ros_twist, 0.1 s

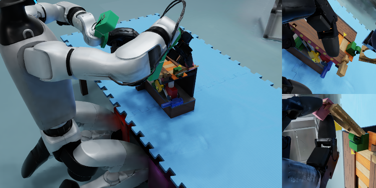R 378 -180 233, 62 -56 -55, 20 79 -58, 11, tips 8 78 123, 4 98 117, -42 46 51. L 270 -60 219, -5 -87 -48, -98 14 -15, 52, tips -8 -56 130, -9 -117 125, -46 -48 60. Camera -94 -681 655, 41 67 -62, 85 -53 0

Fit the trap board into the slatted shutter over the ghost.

right_twist: {linear: {x: 0.004, y: -0.001, z: -0.019}, angular: {x: 0.00, y: 0.00, z: 0.00}}
right_gripper: {position: 0.000}
right_thumb: {thumb_x: 0.000, thumb_y: 0.000, thumb_z: 0.000}
right_index: {index_x: 0.000, index_y: 0.000, index_z: 0.000}
right_middle: {middle_x: 0.000, middle_y: 0.000, middle_z: 0.000}
left_twist: {linear: {x: 0.000, y: 0.000, z: 0.000}, angular: {x: 0.00, y: 0.00, z: 0.00}}
left_gripper: {position: 0.057}
left_thumb: {thumb_x: 0.000, thumb_y: 0.000, thumb_z: 0.000}
left_index: {index_x: 0.000, index_y: 0.000, index_z: 0.000}
left_middle: {middle_x: 0.000, middle_y: 0.000, middle_z: 0.000}
